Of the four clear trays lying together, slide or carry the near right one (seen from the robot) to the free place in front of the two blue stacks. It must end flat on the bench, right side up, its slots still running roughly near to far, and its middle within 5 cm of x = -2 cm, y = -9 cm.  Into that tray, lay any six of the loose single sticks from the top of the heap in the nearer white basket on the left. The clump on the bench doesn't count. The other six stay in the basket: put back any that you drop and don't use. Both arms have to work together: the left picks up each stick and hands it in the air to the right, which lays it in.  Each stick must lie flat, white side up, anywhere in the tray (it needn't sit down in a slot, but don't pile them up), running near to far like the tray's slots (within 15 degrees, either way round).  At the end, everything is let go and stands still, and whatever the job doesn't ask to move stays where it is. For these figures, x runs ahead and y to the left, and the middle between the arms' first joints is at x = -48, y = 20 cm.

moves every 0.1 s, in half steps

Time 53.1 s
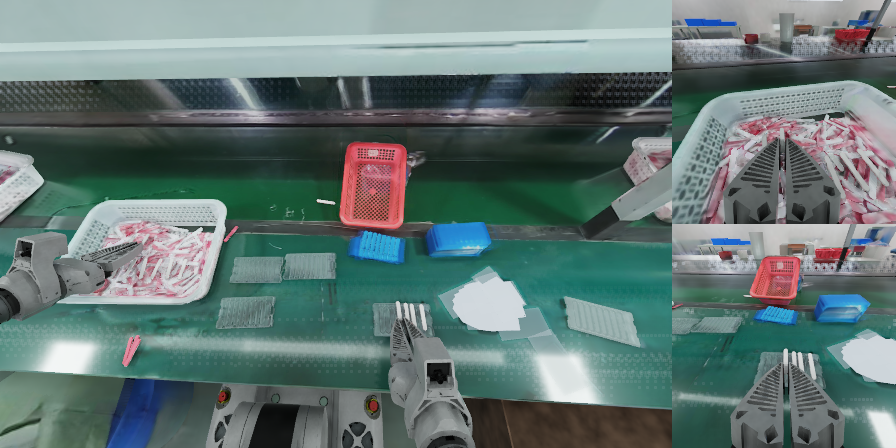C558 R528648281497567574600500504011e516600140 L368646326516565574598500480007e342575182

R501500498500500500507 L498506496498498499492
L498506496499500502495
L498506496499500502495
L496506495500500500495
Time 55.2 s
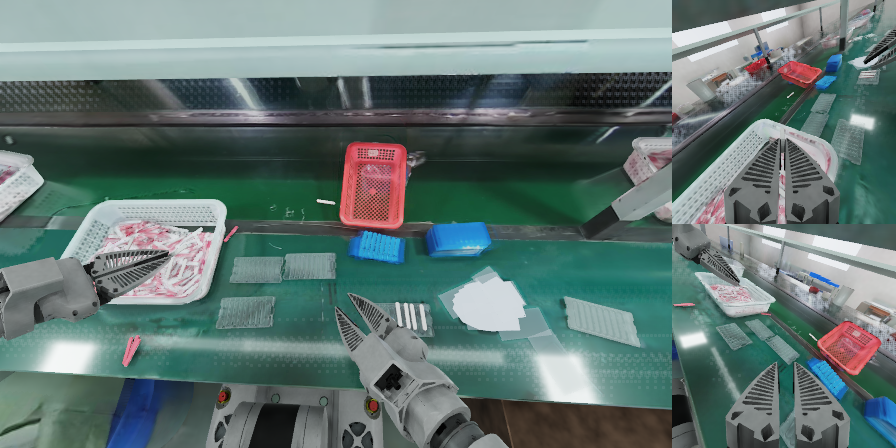C558 R497626285453555569566469569026e552588143 L411621307557554562553533422006e331556176

R437484512514458485500 L602492456517544511495
R437484512514458485500 L604488457518544512495
R437484512514458485500 L603488459518544512495
R435484513514458485500 L600484462517542511495
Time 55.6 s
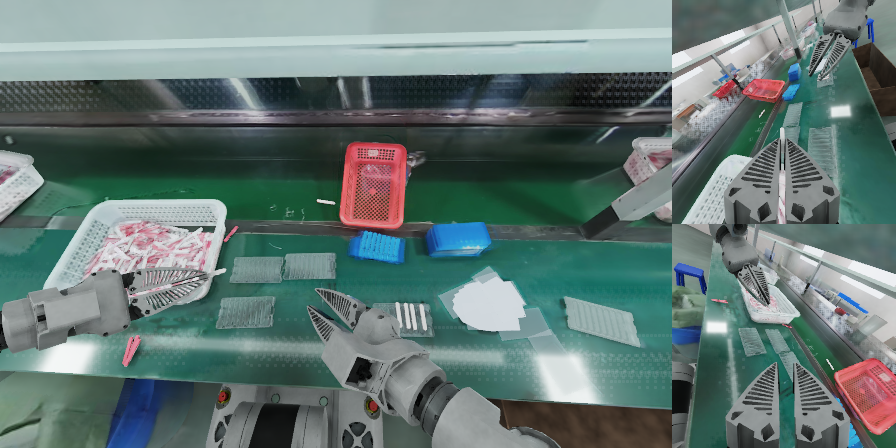C558 R483623286439554558540458581026e560585155 L432622296570554547523545414006e332556183

R435484515515458484500 L596480469517538511495
R435482515517458485500 L582480477516530508495
R433482516516458486500 L572478480513524506495
R436484518512468489500 L556484484509518504495
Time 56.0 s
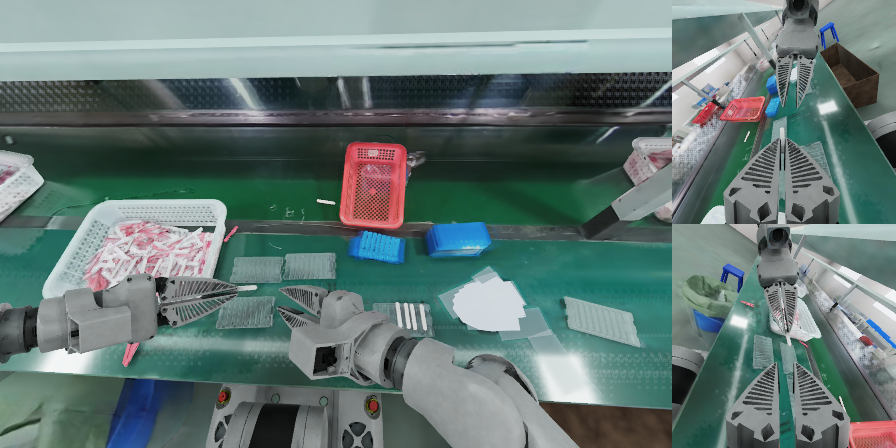C558 R469622286429555543511448585026e562585170 L448621290575555536502554416006e334558190

R442482520513478491500 L543484489508514503495
R453486515508488495500 L523490494504508500495
R461492508 L510490499
R481498507 L503496499
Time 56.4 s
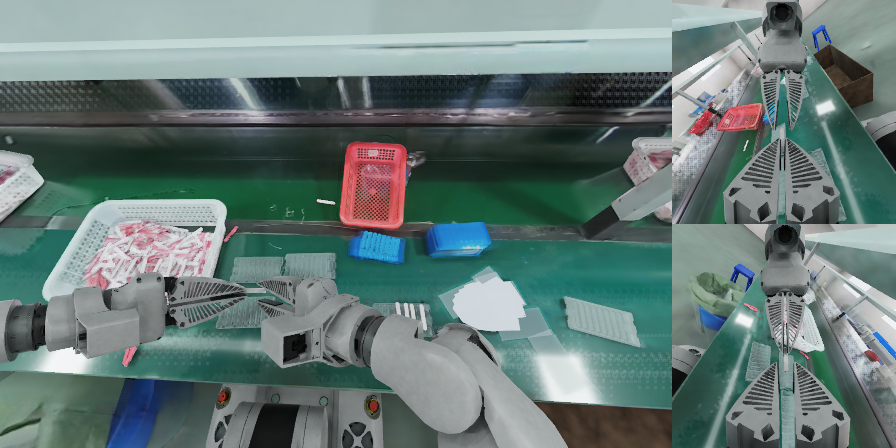C558 R460620289427555540503444583026e559586178 L452620289577554534497556417006e335559192

R492500502
R498504499
R499506497
R499506497
R499506497
R500506500
R500506500
R501504498
R501504498
R500504500
hold
R500504500
R500504500
R501504498
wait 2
R500502500500500500474
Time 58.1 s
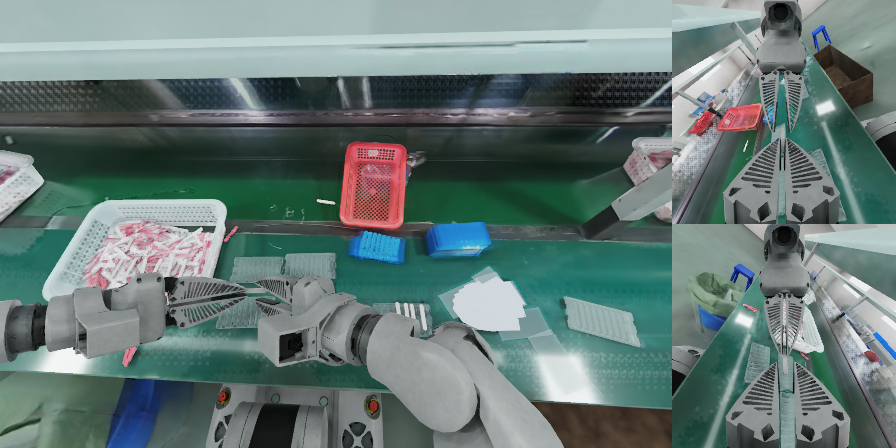C558 R459620289427556540503444583017e559587179 L452620288577554534497556417006e335559192

R500502500500500500474
R500502500500502500493
R500502500500502500495
R500502500500500500495
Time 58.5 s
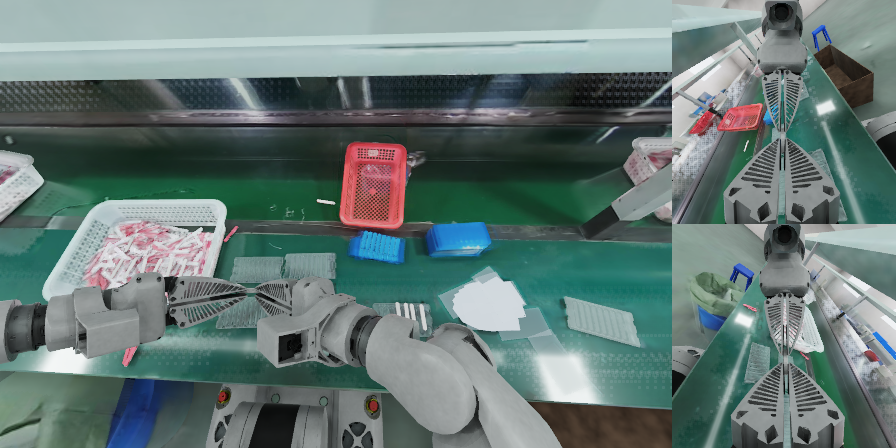C558 R459620289427556540503444583006e559587178 L452620289577554534497556417006e335559192

R502502501500500500495
L500502500500500500522
L500502500500500500522
R524502499499506502495 L472498503498496499517
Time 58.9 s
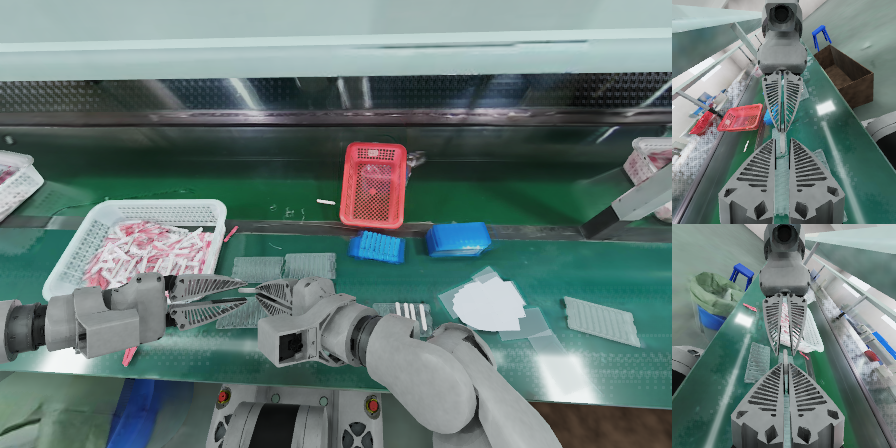C558 R460620289427556540504444583006e559586177 L451619289577554534498556417025e334558191

R547502497496512502495 L444496509497492498500
R563508491490526508495 L410506518490474493500
R571516489487538513495 L391510525485460490500
R570528481483544515495 L386528522480454490500
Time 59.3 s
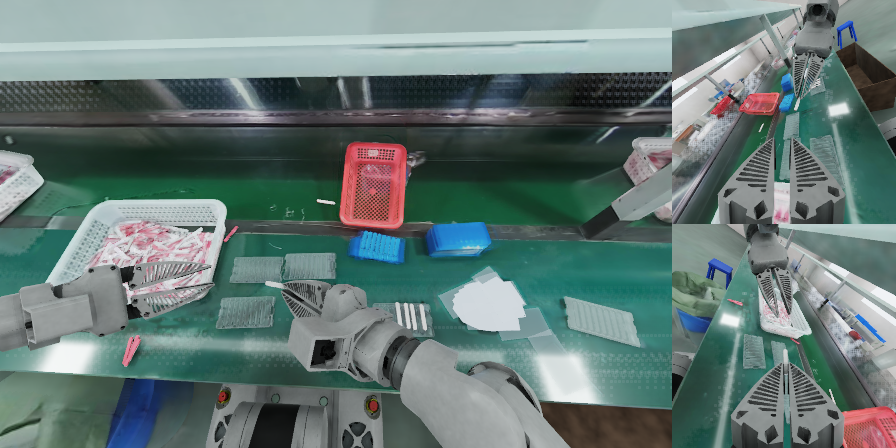C558 R474620290434553553524449582006e561585166 L433615296572550548519552417026e331552183

R566530476480544516495 L393532522479452489500e495512430
R560528477480542516495 L398532525478452486500e503530436
R561528480483542515495 L403526528479450484500
R559524483483544515495 L403520532481450485500
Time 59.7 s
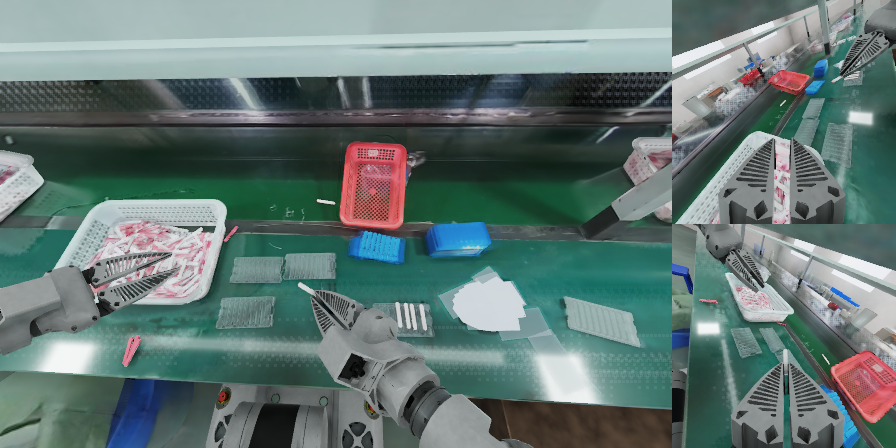C558 R487624287447554565554462575006e556587151 L412617303558551564551538423026e331555171

R559524483483544515495 L406516532481452485500
R559520486485544516495 L405514534481452485500
R561520487485544516495 L405512536483450486500
R561518487485546516495 L403506540484450485500
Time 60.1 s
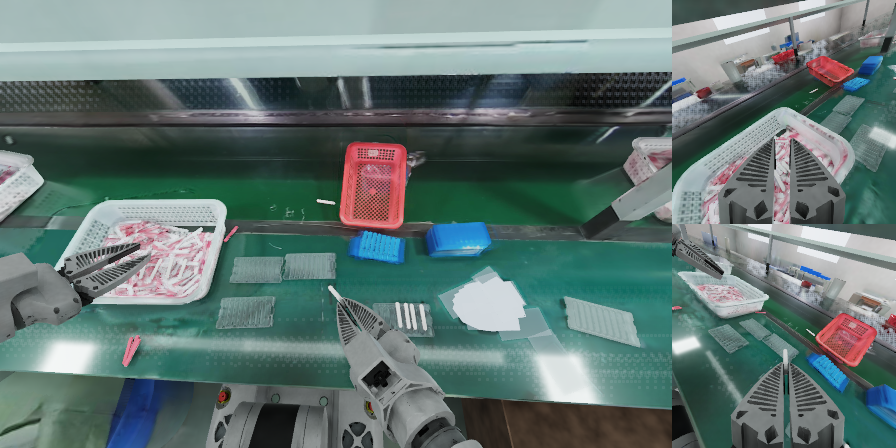C558 R500629285463557574578476558006e546591142 L393620310539554574579523443026e333562168

R563516488486546515495 L405504541485450486500
R564520489486544515495 L402512544485450486500
R564522489487544516495 L404520545484452485500
R563528491487544516495 L410544544484452485500
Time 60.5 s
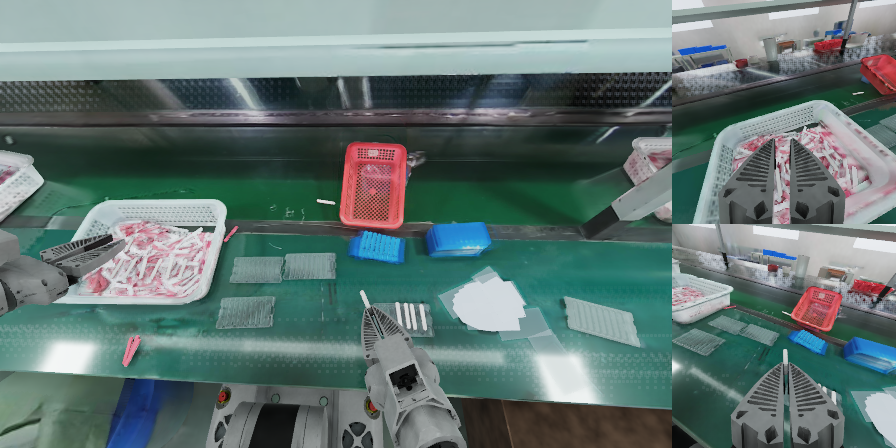C558 R513634283481562577594489532006e531596139 L373624319517560578596509472026e338572172

R559532493486544517495 L418562542485452486500e556572550
R553540496487542516495 L443570532489462488500
R544546498489540514495 L464570527490470489500
R527544498493522507495 L474558519494484494500
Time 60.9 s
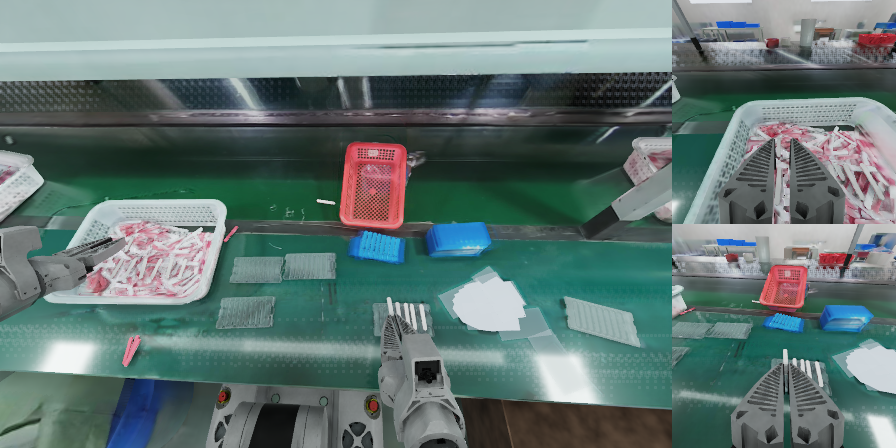C558 R523643281496567574600499506006e516600142 L362637325502565576600500496026e347582180

R512536500498506503495 L482544512
R506520502 L488522507
R504508498 L493508503
L497504501
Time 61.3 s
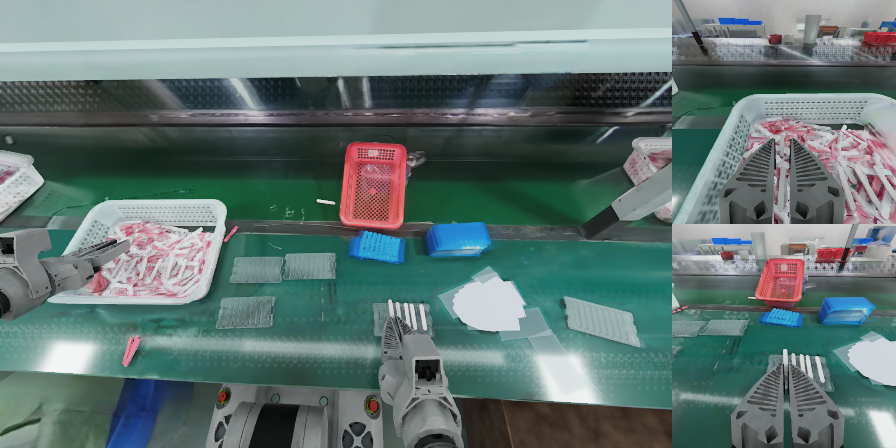C558 R524646281497568574600500504006e514600141 L360641326502566576600500498026e348583181

L498504499
L497502501
hold
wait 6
R501504498500502500495 L500510500
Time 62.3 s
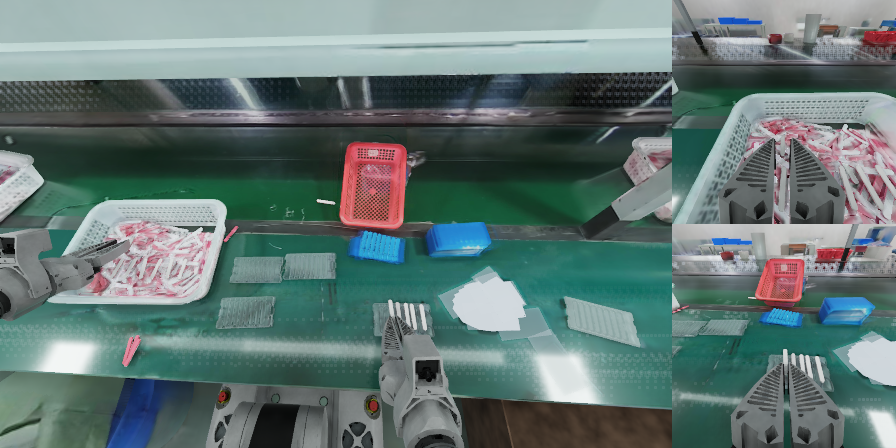C558 R524646281497567574600500504006e514600141 L360642326502566575600500498026e348583181

R499508497500504500495 L499522502500502500500
R497510498500506500495 L498524499
R491512496499506502495 L496522495
R491510499 L500518493
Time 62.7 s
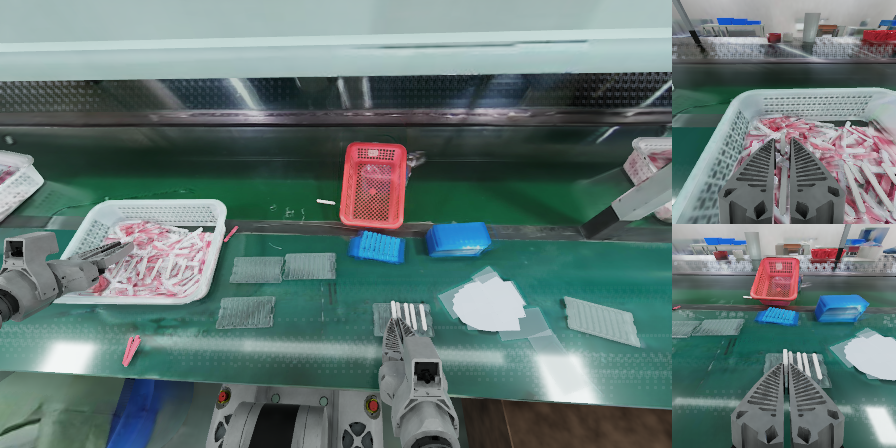C558 R525648281500567574600500500006e511600140 L360645327503565576600500497026e347582180

R491508499 L500514493
R493504500502498501514 L502510494500502500475
R493502500502498501509 L502510494498502499475
R494502498499500502506 L499508494498500499492
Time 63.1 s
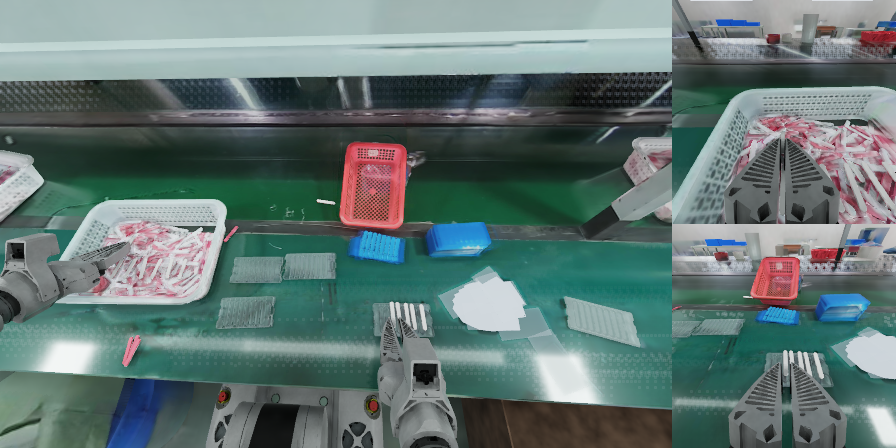C558 R525648281500567574600500500015e511599139 L360646327503565576600500496006e347582180

R493502500 L499508494497500501495
R493500500 L499508494497500501495
R496500500 L500510493498500499495
R496500500 L500510493
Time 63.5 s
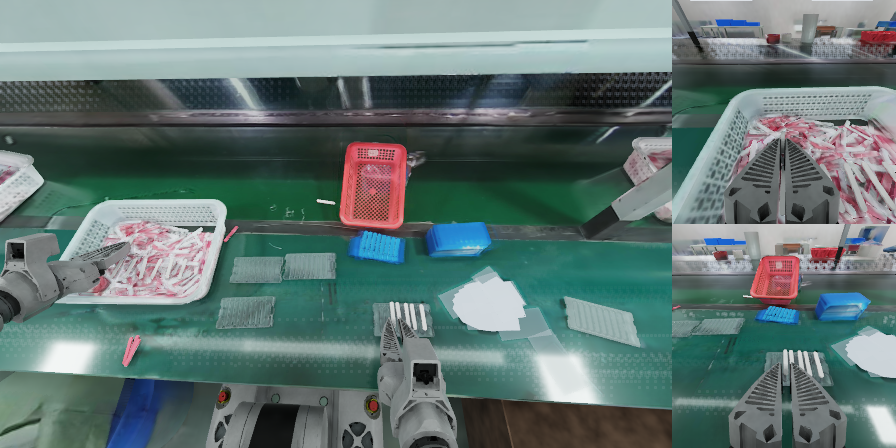C558 R525648281500567574600500500014e511600140 L360646327503565576600500496006e347582180

R493500500 L500508493
R493500500 L500508493
R494500501 L500508493
R494500501 L500508493
R494500501 L500510493
R496500500 L499508494
R494500498 L499508494
R496500500 L500508496
R496500500 L500508496
R496502500 L499508494
R496502500 L499508494
R496500500 L500508496
R496500500 L500508496
R496502500 L499508494
R496502500 L499508494
R496500500 L500508496
R496500500 L500508496
R496502500 L499508494
R496502500 L499508494
R496500500 L500508496
R493478500501494498500 L503482492499502502495
R487458501502488497500 L505454492499504502495
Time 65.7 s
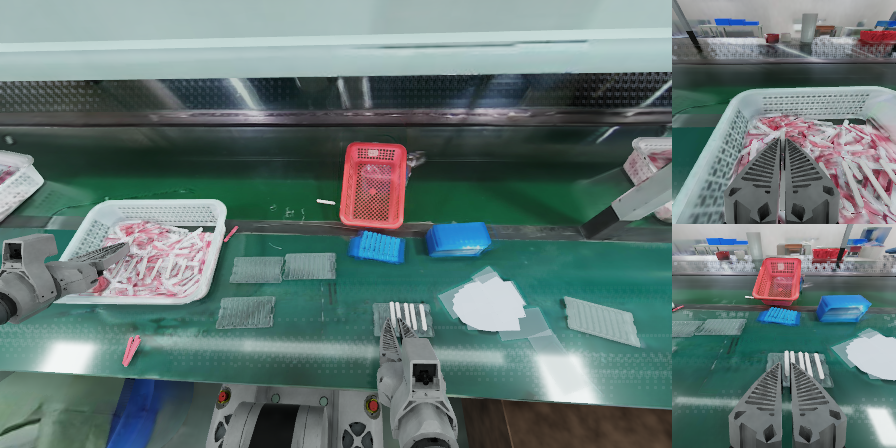C558 R524646281499567574600499502014e513599140 L360644326504565576600500495006e346581179

R478440505507474493513 L518416490506520506495
R467434507512462489513 L529390488511536512495
R455444507514458485508 L558404473514544516495
R446456506513458487500 L585426464514548516495
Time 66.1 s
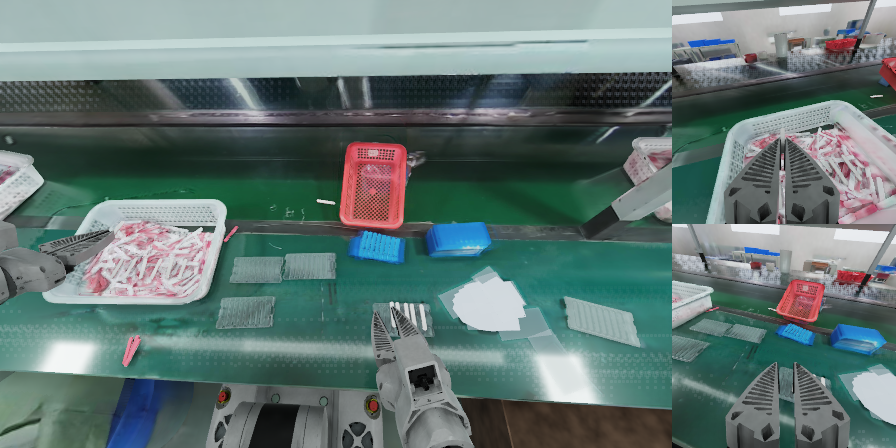C558 R517634283485561578596491527026e528597138 L369624323519560578595508470006e338571175

R442466505511458486500 L603464455514548516495
R439472506511456486500 L606486454516548515495
R438480508511456486500 L614502450515550514495
R444484509514458485500 L611504450515548514495
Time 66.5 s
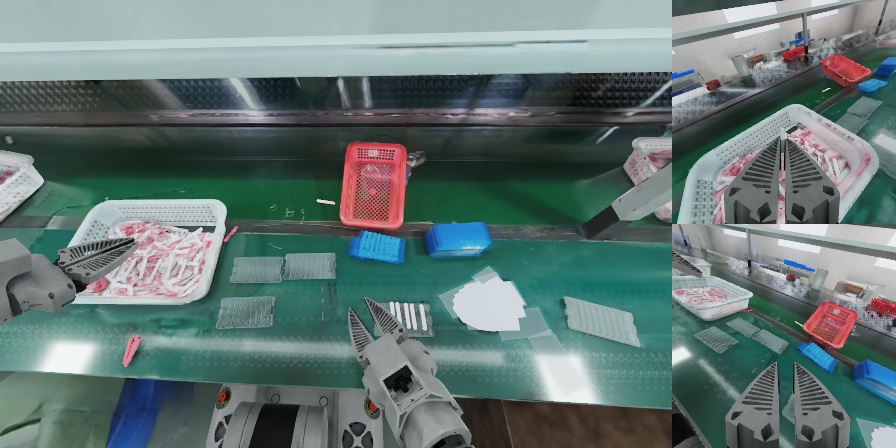C558 R505628284467557575582479552026e543592139 L390620314539554574578523442006e333562170

R442484508514458485500 L609500453515548514495
R437488505511458486500 L608498455515548514495
R437486509511456486500 L606494457516548515495
R439482510514456485500 L605494459516548515495
